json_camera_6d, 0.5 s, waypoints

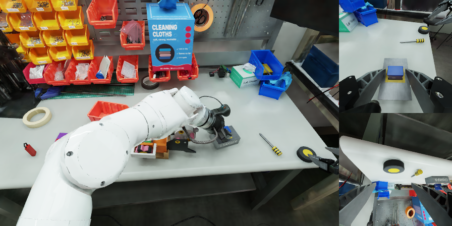R 551 139 675, -27 -18 95, -94 24 -22, 83. L 227 74 750, 67 33 66, 30 69 -66, 45. Camera 658, 0 -69 -73
{"right": {"position": [0.551, 0.139, 0.675], "rotation": [0.186, 0.954, 0.235, -0.945, 0.239, -0.225], "gripper": 0.083}, "left": {"position": [0.227, 0.074, 0.750], "rotation": [0.677, -0.638, -0.367, 0.299, 0.693, -0.656], "gripper": 0.045}}

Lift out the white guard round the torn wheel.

{"right": {"position": [0.550, 0.139, 0.676], "rotation": [0.186, 0.954, 0.234, -0.944, 0.240, -0.225], "gripper": 0.083}, "left": {"position": [0.135, 0.030, 0.672], "rotation": [0.765, -0.540, -0.352, 0.225, 0.736, -0.639], "gripper": 0.062}}
